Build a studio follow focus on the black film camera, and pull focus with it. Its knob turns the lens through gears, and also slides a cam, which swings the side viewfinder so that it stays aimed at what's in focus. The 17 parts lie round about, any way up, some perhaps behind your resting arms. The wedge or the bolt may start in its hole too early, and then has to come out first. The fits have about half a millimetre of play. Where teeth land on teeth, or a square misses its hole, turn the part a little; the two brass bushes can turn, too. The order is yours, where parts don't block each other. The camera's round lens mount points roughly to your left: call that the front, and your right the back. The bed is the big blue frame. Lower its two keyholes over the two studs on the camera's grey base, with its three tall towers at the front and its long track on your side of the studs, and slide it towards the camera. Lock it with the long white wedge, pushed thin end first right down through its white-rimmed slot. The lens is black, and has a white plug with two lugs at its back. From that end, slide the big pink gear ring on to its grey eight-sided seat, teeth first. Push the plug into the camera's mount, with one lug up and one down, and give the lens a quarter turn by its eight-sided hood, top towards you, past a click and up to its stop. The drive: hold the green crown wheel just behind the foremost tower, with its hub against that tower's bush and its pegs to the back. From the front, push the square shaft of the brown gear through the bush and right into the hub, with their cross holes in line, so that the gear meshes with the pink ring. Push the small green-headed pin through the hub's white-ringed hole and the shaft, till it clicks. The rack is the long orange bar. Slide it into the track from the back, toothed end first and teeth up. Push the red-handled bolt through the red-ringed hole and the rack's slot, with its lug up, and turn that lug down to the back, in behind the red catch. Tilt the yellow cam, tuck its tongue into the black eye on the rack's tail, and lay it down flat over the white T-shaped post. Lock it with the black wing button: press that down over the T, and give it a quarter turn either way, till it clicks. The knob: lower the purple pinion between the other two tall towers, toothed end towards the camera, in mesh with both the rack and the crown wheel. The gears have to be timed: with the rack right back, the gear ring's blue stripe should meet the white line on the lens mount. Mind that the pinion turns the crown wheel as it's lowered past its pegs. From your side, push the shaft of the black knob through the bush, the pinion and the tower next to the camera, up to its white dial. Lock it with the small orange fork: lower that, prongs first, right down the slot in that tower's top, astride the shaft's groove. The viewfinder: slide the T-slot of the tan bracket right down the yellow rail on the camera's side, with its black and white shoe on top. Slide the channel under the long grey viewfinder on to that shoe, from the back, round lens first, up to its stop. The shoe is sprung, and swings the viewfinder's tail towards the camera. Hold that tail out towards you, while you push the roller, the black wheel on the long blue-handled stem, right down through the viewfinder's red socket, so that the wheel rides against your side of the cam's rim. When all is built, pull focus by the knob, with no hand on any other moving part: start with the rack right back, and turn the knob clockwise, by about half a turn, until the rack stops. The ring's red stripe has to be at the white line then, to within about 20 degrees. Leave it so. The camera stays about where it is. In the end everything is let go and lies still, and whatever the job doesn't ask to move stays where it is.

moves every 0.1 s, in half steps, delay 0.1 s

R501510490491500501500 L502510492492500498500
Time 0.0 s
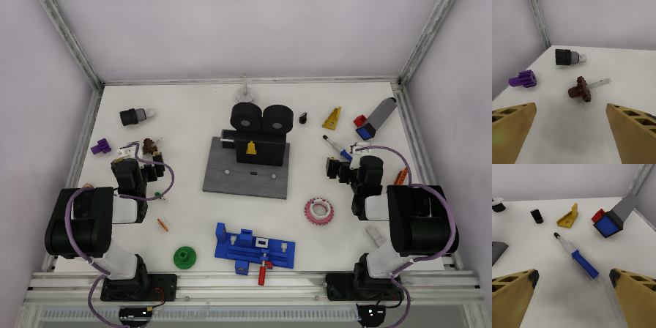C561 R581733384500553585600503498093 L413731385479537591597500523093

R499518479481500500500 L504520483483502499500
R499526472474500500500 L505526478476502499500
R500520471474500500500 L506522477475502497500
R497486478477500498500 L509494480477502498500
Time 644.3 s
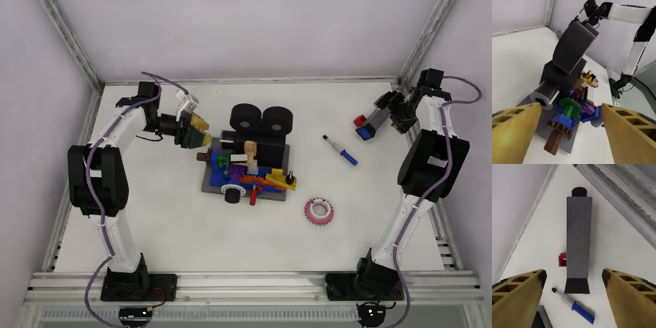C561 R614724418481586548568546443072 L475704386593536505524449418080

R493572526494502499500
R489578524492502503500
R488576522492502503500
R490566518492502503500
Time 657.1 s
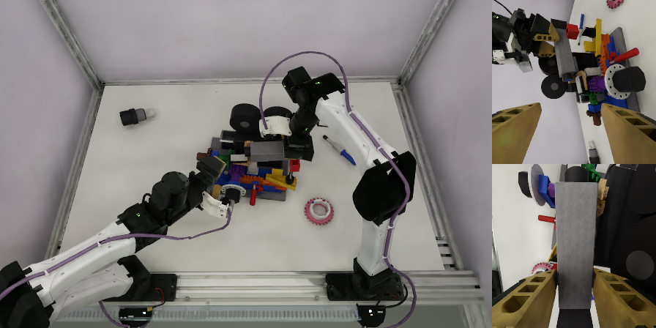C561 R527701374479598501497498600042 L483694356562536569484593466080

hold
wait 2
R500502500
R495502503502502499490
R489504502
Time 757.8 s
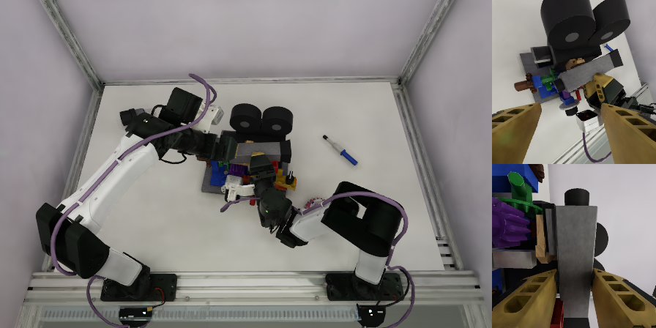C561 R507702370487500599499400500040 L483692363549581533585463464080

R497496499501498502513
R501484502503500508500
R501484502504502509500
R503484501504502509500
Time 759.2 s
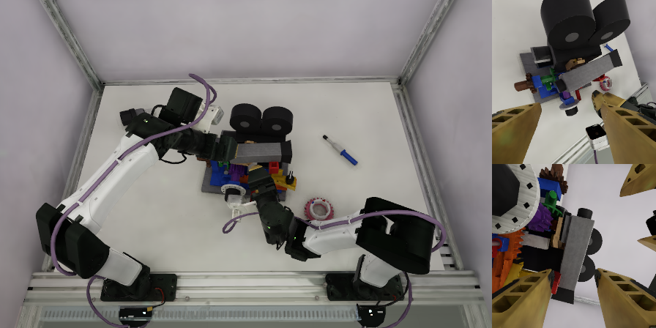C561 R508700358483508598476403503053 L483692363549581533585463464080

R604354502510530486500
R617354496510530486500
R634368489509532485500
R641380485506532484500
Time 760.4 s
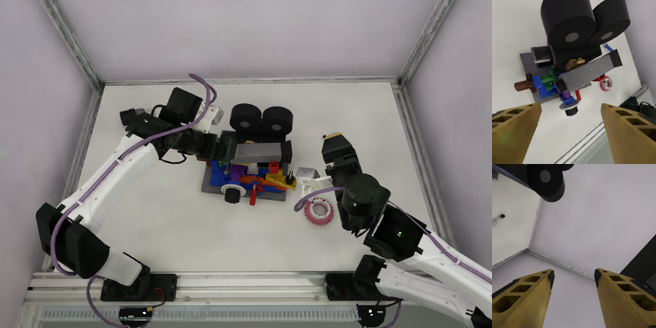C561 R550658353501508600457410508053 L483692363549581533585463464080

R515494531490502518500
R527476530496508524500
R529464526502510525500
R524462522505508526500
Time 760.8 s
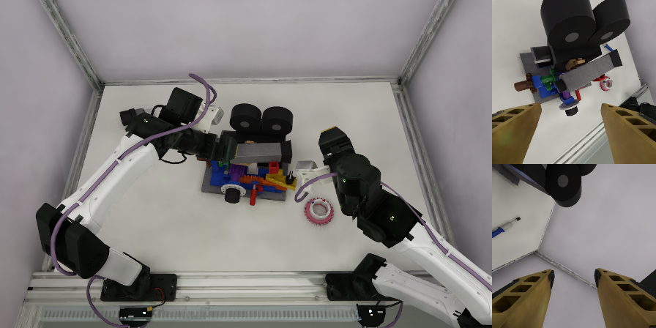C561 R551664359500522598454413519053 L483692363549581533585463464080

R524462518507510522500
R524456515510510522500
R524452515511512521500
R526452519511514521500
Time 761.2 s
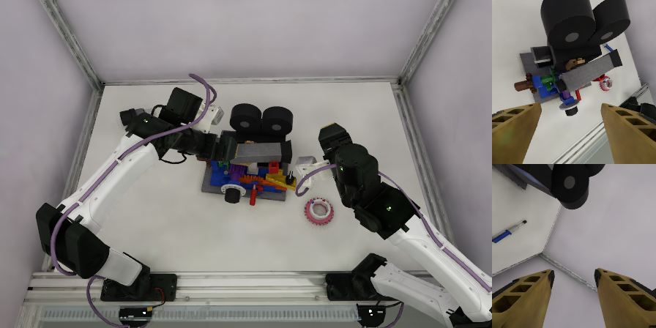C561 R551667363500528596455414525053 L483692363549581533585463464080

R526452519513514520500
R525452512515512519500
R522448507518512520500
R519444504519512519500
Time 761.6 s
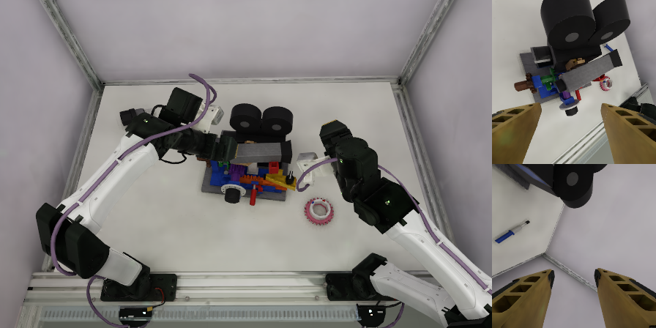C561 R552668365501532595456415529053 L483692363549581533585463464080

R519444504519512519500
R519442504519512519500
R520444506519512519500
R519448504518510517500
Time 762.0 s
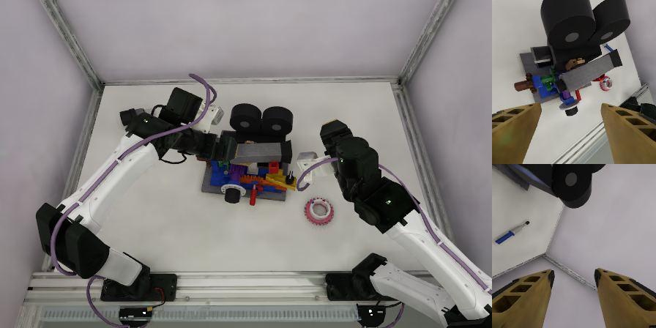C561 R553667365501531595457414529053 L483692363549581533585463464080

R514458503516508514500
R508464502515506512500
R506472501512504507500
R506482501508504505500
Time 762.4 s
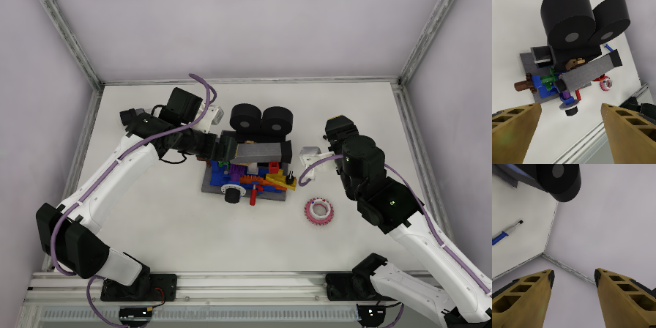C561 R554663365502526596463410525053 L483692363549581533585463464080

R504492499
hold
hold
hold
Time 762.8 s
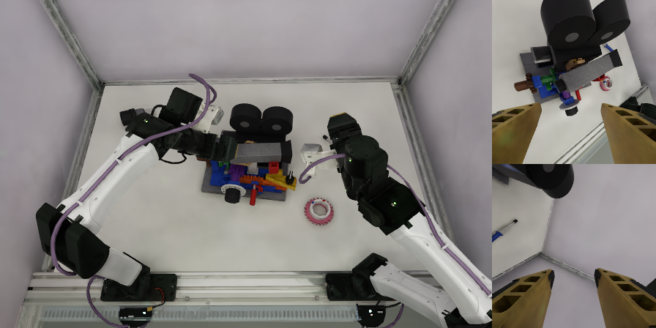C561 R555661365503524597465409523053 L483692363549581533585463464080

R500504500
R500504500
R500504500
R498504501
R498504501
R500504500
R500504500
R518516520489504502500
R536526541480508506500
R545534554473510510500
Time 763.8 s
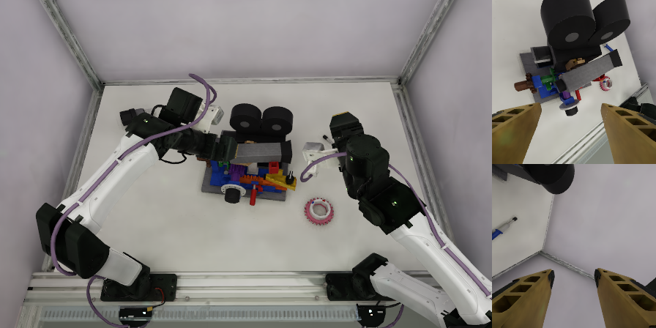C561 R558660367507524597467409525053 L483692363549581533585463464080

R539546553466506517500
R536560548461502521500
R530558535464500521500
R533558529464500526500
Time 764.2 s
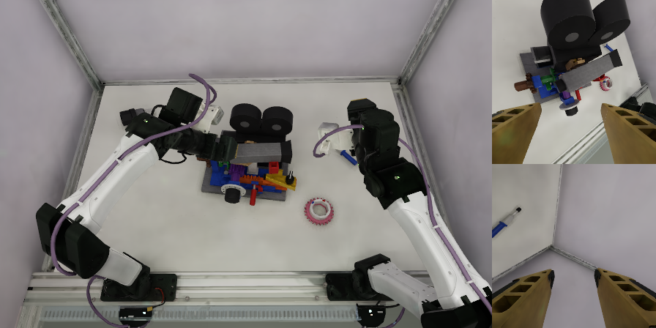C561 R569664376516536592477411539053 L483692363549581533585463464080

R536560526465502530500
R531556523468502528500
R534558519467502531500
R538560514466502536500
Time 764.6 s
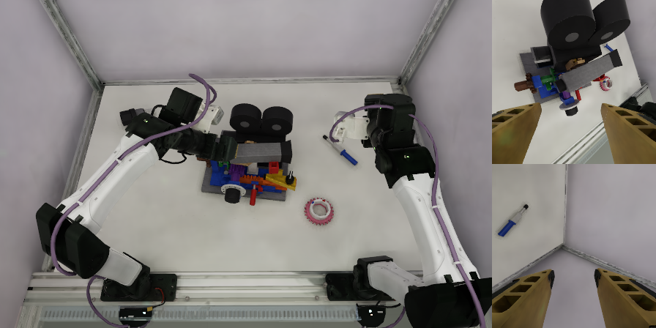C561 R579669381517548586491414550053 L483692363549581533585463464080

R530550509471502533500
R535554506471504536500
R537556502471504540500
R524548501475502535500
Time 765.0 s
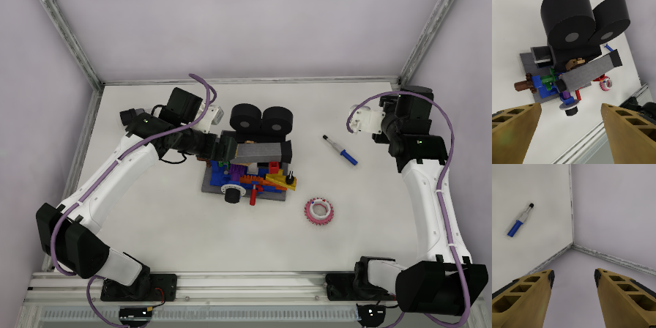C561 R589673384516558580507418557053 L483692363549581533585463464080

R533548503477508539500
R535546503480512542500
R525540503482508538500
R511564510478510540500
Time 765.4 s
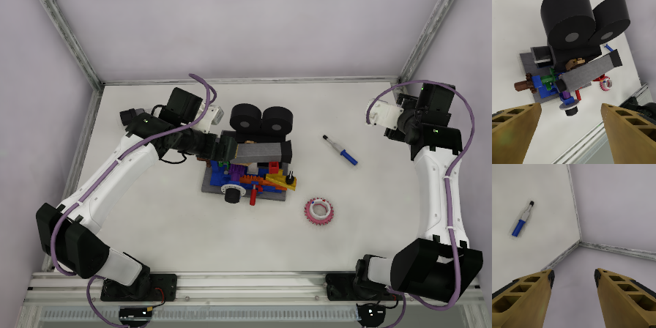C561 R600676385514564575524424560053 L483692363549581533585463464080

R485584514476508547500
R470604520472508552500
R464614518468508554500
R464594511473506544500
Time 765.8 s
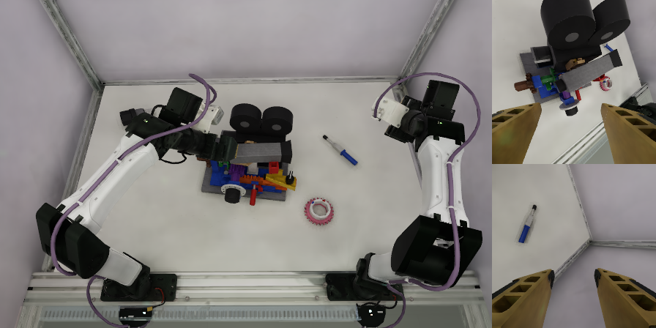C561 R602685389508572569541434563053 L483692363549581533585463464080

R461598506473506544500
R456606502470508546500
R460600500471506540500
R456610498468506542500
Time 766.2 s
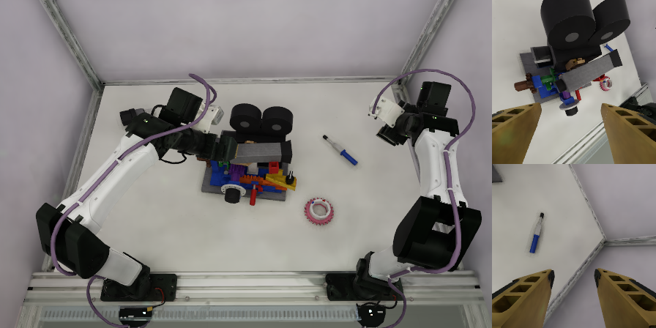C561 R600695391500578563556448565053 L483692363549581533585463464080

R449612495467508545500
R451598494473504539500
R446606487468506540500
R442604485467508541500
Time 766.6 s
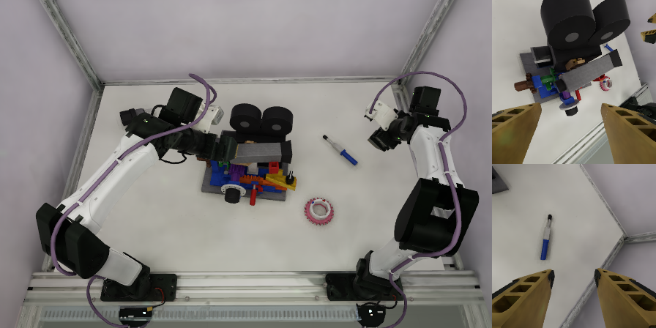C561 R598707392492583555567464565053 L483692363549581533585463464080

R445594485470506538500
R446594480469506537500
R449586476471504533500
R450580475472504530500
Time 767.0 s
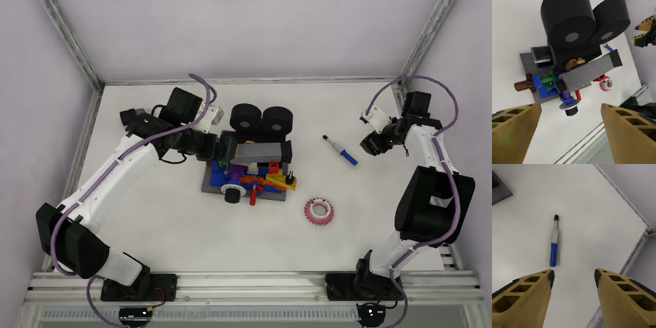C561 R595716392485586548575478563053 L483692363549581533585463464080

R452576474472502527500
R455570475474500526500
R458564472476498522500
R459562470477496520500
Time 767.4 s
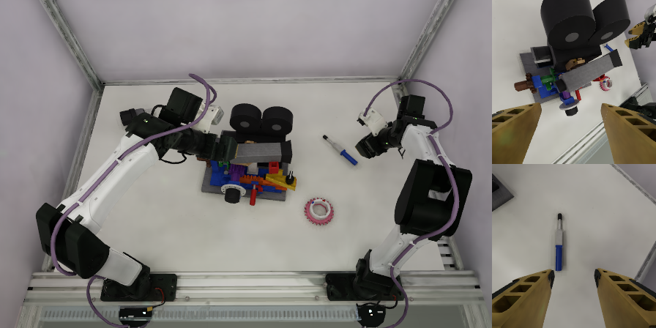C561 R593722392481588544578487561053 L483692363549581533585463464080

R459560470479494519500
R459560470479494519500
R458560468479494519500
R459558467478494517500
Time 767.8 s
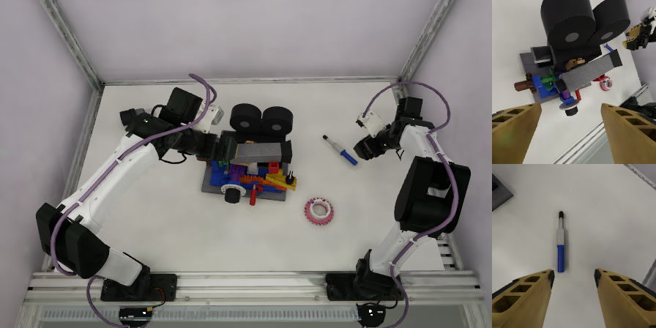C561 R592725392479589542579491560053 L483692363549581533585463464080

R460552468479492516500
R463546469481492515500
R464542471481492515500
R464542471484492515500
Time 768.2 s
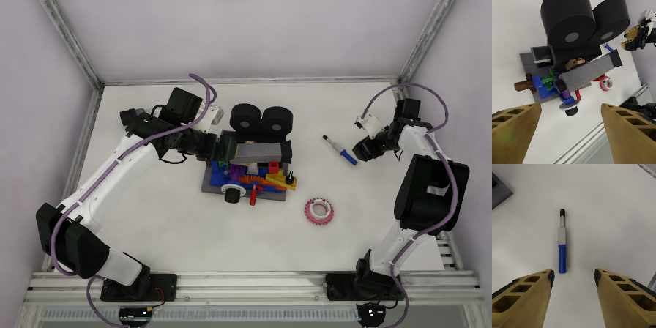C561 R592726391478589540580492560053 L483692363549581533585463464080

R464542471484492515500
R464540471484492515500
R470536472484494513500
R479522478488496508500
R487510484492498505500
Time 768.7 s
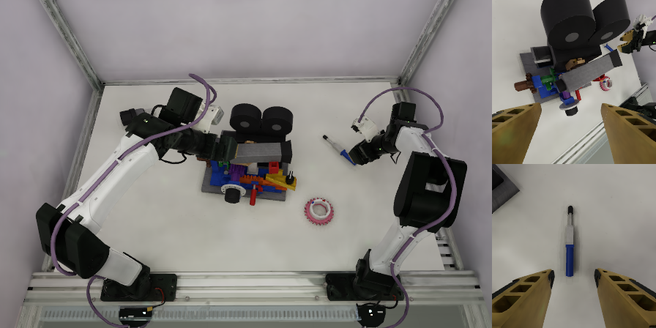C561 R588730390473590536578499562053 L483692363549581533585463464080

R495504489495500503500
R497504492
R501504494
R502502496
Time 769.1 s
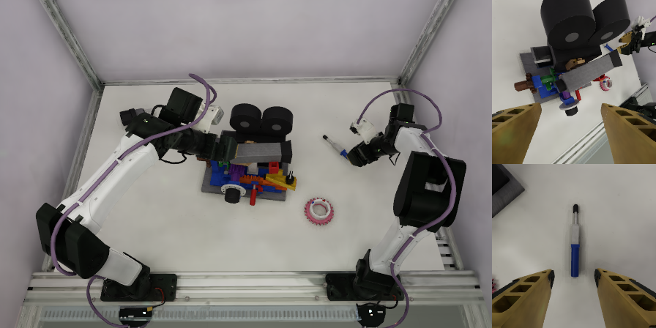C561 R587731388471590534578501563053 L483692363549581533585463464080

hold
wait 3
R499502513502502499500
R496506527504506499500
R483514540504506499495
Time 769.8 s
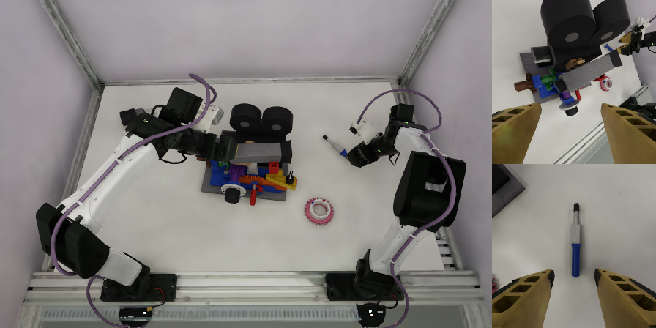C561 R587732388471590533578503562053 L483692363549581533585463464080

R474518552506504498495
R469516563509502496493
R475512571511502495500
R484504575517504494500
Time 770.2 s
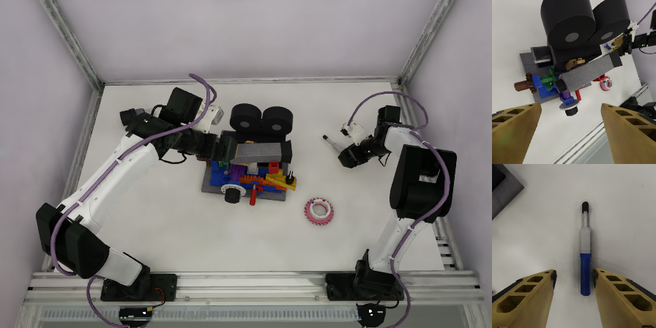C561 R580738390468590528578508562046 L483692363549581533585463464080

R491500575519504492500
R495502563516504492500
R497510554512502492500
R498518542509502492500
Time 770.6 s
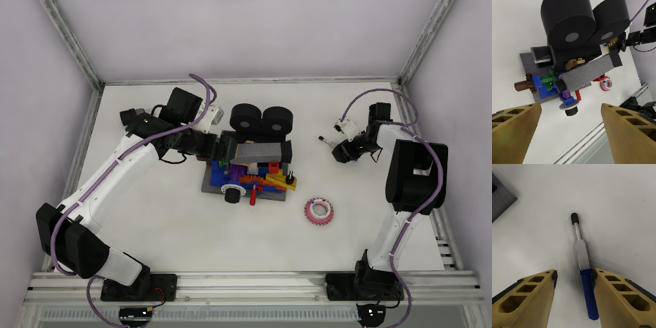C561 R577740396468589532578506562045 L483692363549581533585463464080

R496522531506502494500
R499514527506502494500
R504502528510502493500
R505500526507502493500
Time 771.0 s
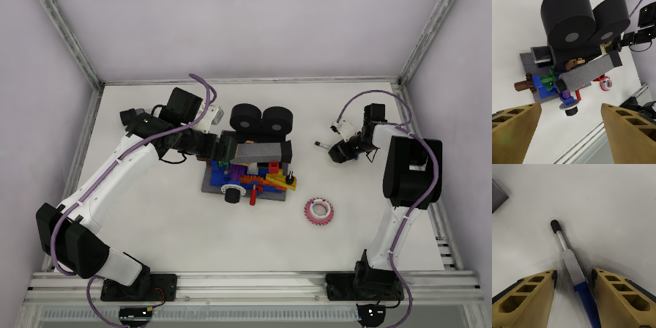C561 R576744398468590531578507562045 L483692363549581533585463464080

R506502524507502493500
R505502523507502493500
R507500522507502493500
R507502522507502493500
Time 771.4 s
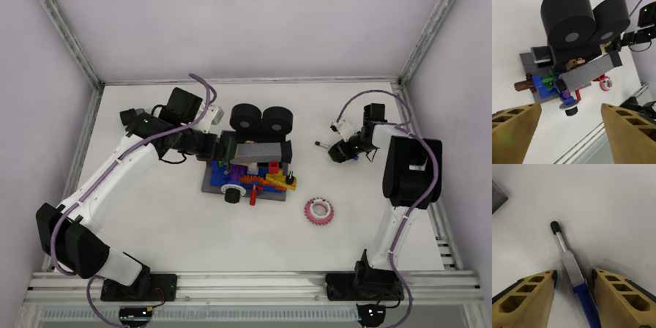C561 R576744398468589531578506562045 L483692363549581533585463464080

R507500522507502493500
R506500517506502494460
R506500513504502495460
R504500509501500497476
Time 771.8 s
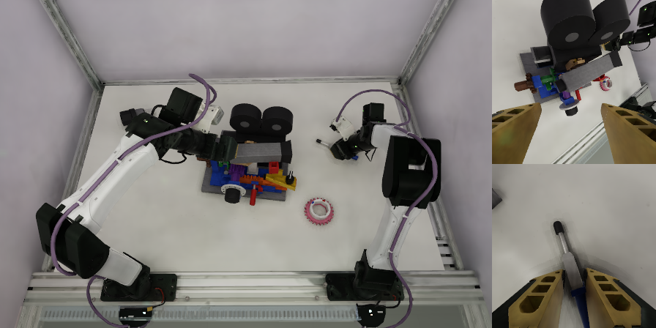C561 R576744400470589533578503562020 L483692363549581533585463464080

R502498506501500497484
R502498503502500499484
R502500499500500500484
R500492488496500501490
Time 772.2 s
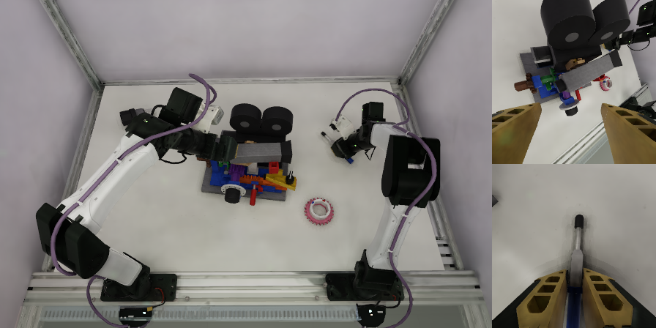C561 R576744401471589534579502562016 L483692363549581533585463464080

R499484479491500501490
R500460481491500501490
R500438486494500502490
R499424498501498502490
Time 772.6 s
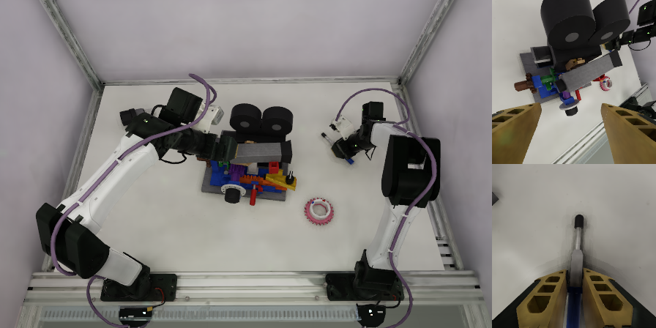C561 R577744400471591531579504561016 L483692363549581533585463464080

R499416510510498501490
R499424510513498501490
R499432506512498500490
R499440503510498501490
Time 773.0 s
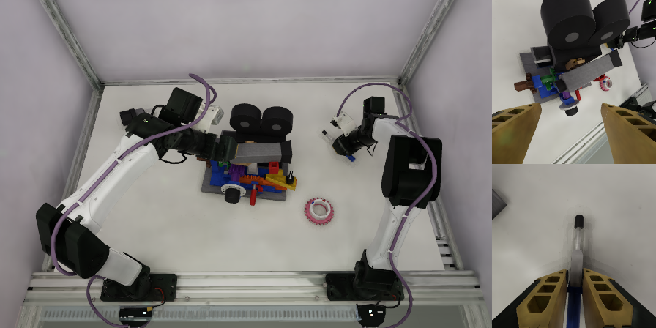C561 R577741400471591530579505561016 L483692363549581533585463464080

R499442503510498501490
R498442504511498502490
R499442506513498501490
R498446508513498501490
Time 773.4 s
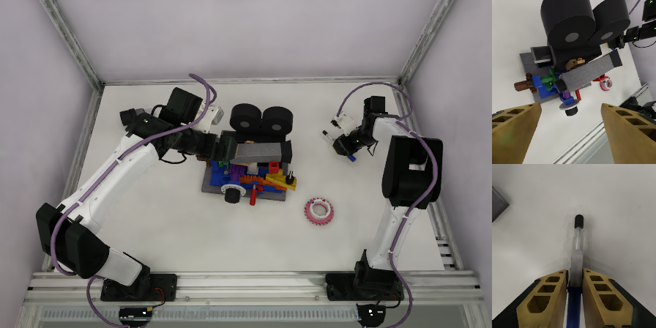C561 R577739400472591529579505561016 L483692363549581533585463464080

R497462507510498501490
R498482504
R496500498
R498506497
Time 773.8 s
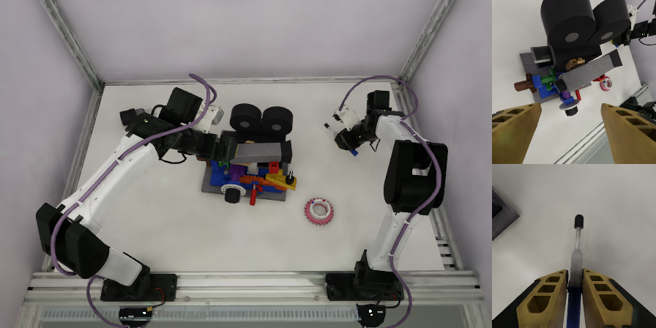C561 R577732401472590534579501561016 L483692363549581533585463464080

R496506498
R496506498
R499506498
R499506498
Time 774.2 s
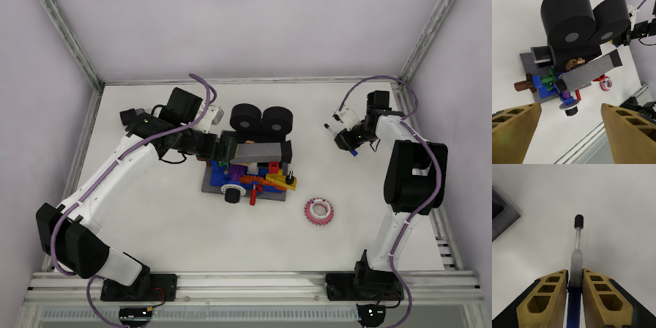C561 R577732401472590534579502562016 L483692363549581533585463464080

R499506498
R501506497
R501506497
R502506499
R496506491493506504490 L502498503506504501494
R492504484487510509490 L507496507511508502494
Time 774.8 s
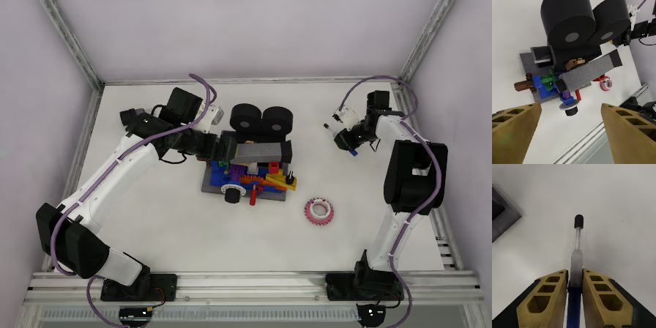C561 R576732401471589534578502562016 L483692363549581533585463464079

R489504476482516512490 L512494511517512504500
R486504471475520514490 L517492515522516505500
R479494468469526518490 L530492516530526509487
R471484466465530523490 L541492516535532510487
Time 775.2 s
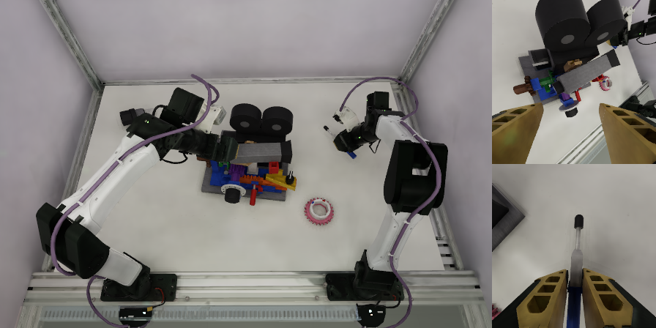C561 R576733398469590530581509557016 L484692363550580534584465459071

R462472467464534526490 L551492517541538512481
R458470468463536527490 L555494519544538512487
R457468463460538526490 L555496519545538514485
R459464462460538526490 L557496518546538516491
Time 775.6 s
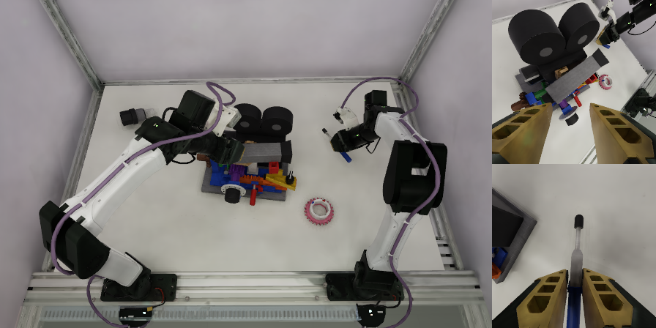C561 R571731394463590521587526543016 L491690364554576537576475440048

R460462464460538526490 L558496515548538514495
R459462462461538528490 L558496515548536514500
R459460462461538528490 L559494514549536513500
R459458462461538528490 L560496511549534513500
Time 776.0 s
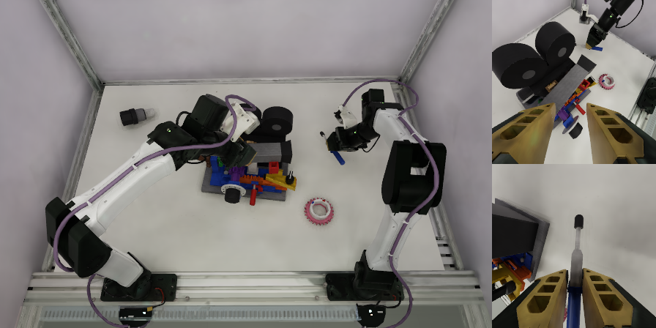C561 R566729389455588512588542522016 L500688364558571540563492423041

R458452465461538528490 L562496507549534513500
R459448467461538528490 L563496505549534513500
R458448465461538528490 L563498505548536514500
R459450462461538528490 L564506506546536516500
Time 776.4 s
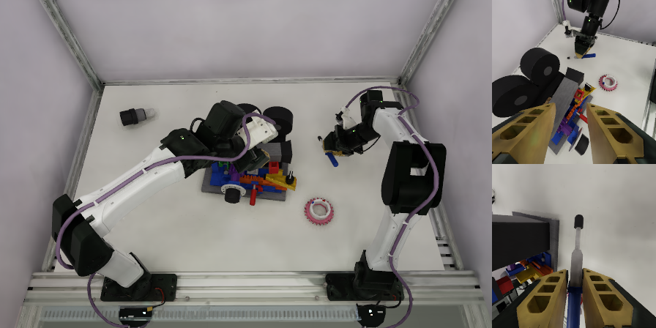C561 R562725385445583505583555498016 L510686363563565543548511413041

R459450462461538528490 L564514511546536516500
R459454460458538527490 L565518512547536517500
R459460455456538528490 L568518513547538517500
R459468448454538528490 L569518510547538517500
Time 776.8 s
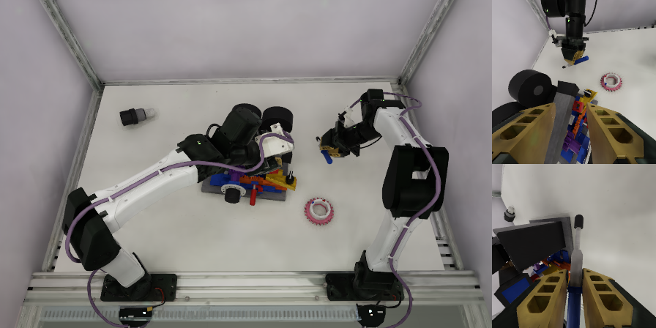C561 R557719382436577504574563476016 L519688363566563541529529409041

R460472445454536528490 L570516509546536516500
R461470447454534528490 L572508508549536513500
R468474454464526521490 L574500507550536511500
R475482461472516516490 L572496508549536509500
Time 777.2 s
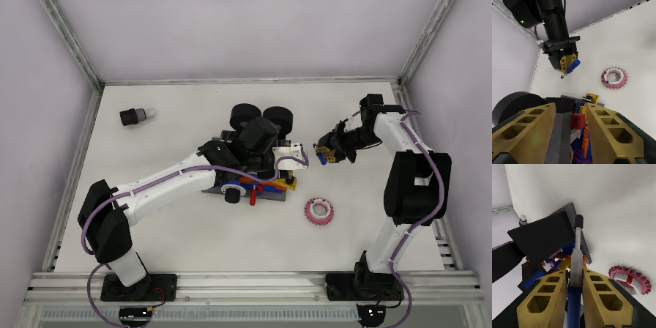C561 R552716376428569503560565454016 L528694362567563538507546411041

R482488469480510510490 L558486512541526504500
R486492475484506505490 L551484512536522500500
R488494477488504503490 L547482510533518500500
R490492480491502504490 L546486508531516499500
